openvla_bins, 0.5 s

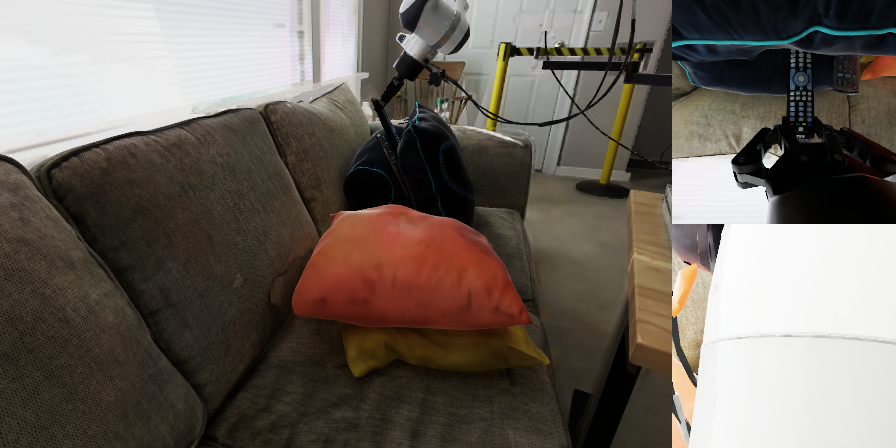R 132 -351 1220, -53 69 49, -26 42 -87, 50. Camera 571, 0 -91 -41

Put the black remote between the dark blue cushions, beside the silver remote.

131 139 132 127 130 126 25
